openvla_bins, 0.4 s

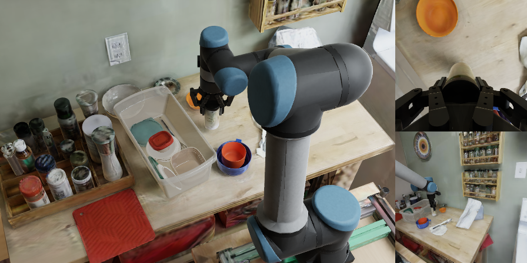R 45 -67 1469, 0 64 77, 100 0 0, 45. Camera 1201, 0 -63 -78

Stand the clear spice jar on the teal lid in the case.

127 118 116 128 128 128 14
